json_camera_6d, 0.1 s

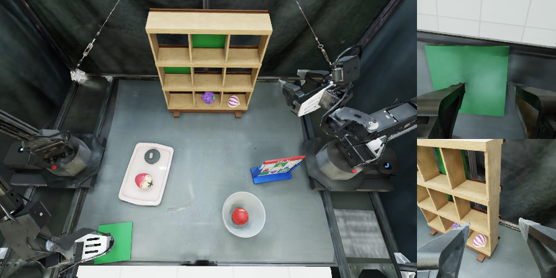R 226 -166 554, -52 -67 53, 85 -46 25, 60. L -324 322 624, 9 44 89, -99 14 3, 56. Camera 723, 2 -46 -89
{"right": {"position": [0.226, -0.166, 0.554], "rotation": [-0.071, -0.583, -0.810, 0.852, -0.457, 0.254], "gripper": 0.060}, "left": {"position": [-0.324, 0.322, 0.624], "rotation": [0.108, 0.886, -0.451, -0.990, 0.136, 0.031], "gripper": 0.056}}

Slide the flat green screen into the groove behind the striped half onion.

{"right": {"position": [0.226, -0.166, 0.554], "rotation": [-0.072, -0.584, -0.809, 0.851, -0.459, 0.255], "gripper": 0.061}, "left": {"position": [-0.297, 0.320, 0.625], "rotation": [0.116, 0.883, -0.454, -0.989, 0.146, 0.032], "gripper": 0.055}}
